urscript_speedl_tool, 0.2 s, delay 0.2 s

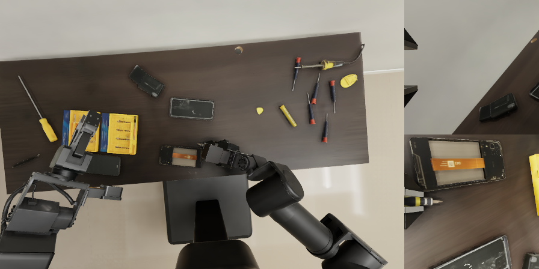R 29 695 -56, -56 81 18, 30 -1 95, 12. L -255 439 29, 20 37 91, -70 71 -13, 44. Camera 714, 1 100 -1, 100 -1 0

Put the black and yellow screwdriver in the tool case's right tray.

speedl(in_tool([0.036, 0.001, -0.045, -0.01, 0.01, 0.02]), a=5) # right
rq_move(255) # right
speedl(in_tool([0.020, -0.009, 0.003, 0.10, 0.00, 0.26]), a=5) # left
rq_move(150) # left
